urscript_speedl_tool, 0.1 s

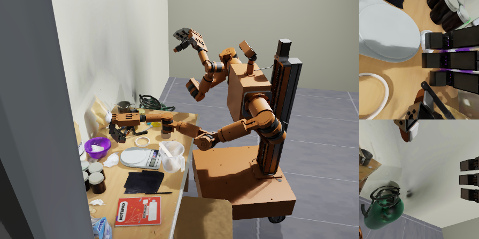R -10 807 2036, -77 64 -5, -23 -36 -90, 114, tips -129 -30 147, -227 -163 111, -203 -195 109, -175 -220 96. L -339 1155 1509, 9 99 -7, -57 -1 -82, 12, tips -133 68 121, -120 91 114, -84 106 114, -63 131 101. Camera 1223, 0 56 83, 100 0 0

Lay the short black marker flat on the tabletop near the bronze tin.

speedl(in_tool([0.000, 0.000, 0.000, 0.00, 0.00, 0.00]), a=5) # right
rq_move(0) # right
set_thumb([0.000, 0.000, 0.000]) # right
set_index([0.000, 0.000, 0.000]) # right
set_middle([0.000, 0.000, 0.000]) # right
set_ring([0.000, 0.000, 0.000]) # right
speedl(in_tool([0.003, 0.005, 0.003, 0.00, 0.00, 0.00]), a=5) # left
rq_move(232) # left
set_thumb([0.000, 0.000, 0.000]) # left
set_index([0.000, 0.000, 0.000]) # left
set_middle([0.000, 0.000, 0.000]) # left
set_ring([0.000, 0.000, 0.000]) # left
